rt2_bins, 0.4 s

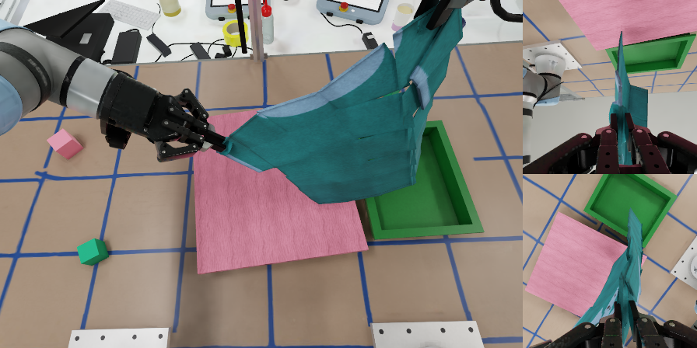R 416 -177 623, 0 0 -100, -83 -56 0, 12. L 423 66 394, -18 -82 -54, 98 -21 -1, 11. Camera 177 -21 805, 41 4 -91, -3 -100 -5

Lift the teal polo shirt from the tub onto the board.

0 125 128 127 129 130 126 255 124 129 131 132 129 130 254
